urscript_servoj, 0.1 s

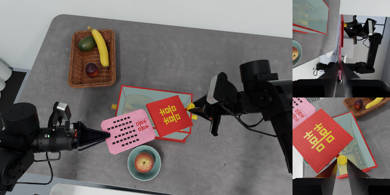R joints 12 100 98 -70 -43 -52, 341 -115 244, 6 71 -70, 95 -25 -18, 17. L joints -7 56 49 -28 67 -60, 222 116 290, 22 -95 -23, 12 -21 97, 3. Camera 144 5 765, 38 4 -92, 11 -99 0
servoj([0.2114, 1.7430, 1.7152, -1.2287, -0.7500, -0.9125]) # right
rq_move(207) # right
servoj([-0.1176, 0.9820, 0.8582, -0.4816, 1.1704, -1.0507]) # left
rq_move(245) # left

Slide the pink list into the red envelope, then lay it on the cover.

rq_move(253) # right
servoj([-0.1254, 1.0001, 0.8810, -0.4764, 1.1658, -1.0592]) # left
rq_move(255) # left
